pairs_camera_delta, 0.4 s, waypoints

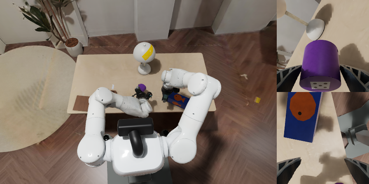R 200 30 1250, 1 47 88, -27 85 -46, 83. L 15 -12 1324, -6 -50 86, 53 72 45, 63. Camera 1251, 0 -47 -88

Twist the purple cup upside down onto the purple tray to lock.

R: position x=+0 y=+0 z=+0 rotation rx=+0.1 ry=+0.0 rz=+0.1 grip=+1 | L: position x=-8 y=+8 z=-13 rotation rx=-2.3 ry=-6.7 rz=+16.5 grip=-12
